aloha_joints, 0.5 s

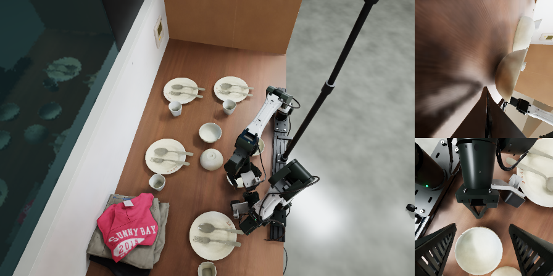R joints 63 125 104 -55 -20 -52, 164 207 104, -20 37 -91, 88 48 0, 89. L joints 44 91 17 -37 49 24, 148 215 13, 37 -71 -60, 33 -50 80, 0. Camera 255 695 1252, 8 -52 -85, -99 -16 0
[0.775, 1.584, 0.295, -0.654, 0.851, 0.418, 0.00, 1.095, 2.179, 1.824, -0.958, -0.353, -0.915, 0.94]

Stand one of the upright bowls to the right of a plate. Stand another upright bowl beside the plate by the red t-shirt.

[0.810, 1.592, 0.330, -0.684, 0.823, 0.492, 0.00, 1.102, 2.192, 1.872, -0.986, -0.361, -0.897, 0.93]
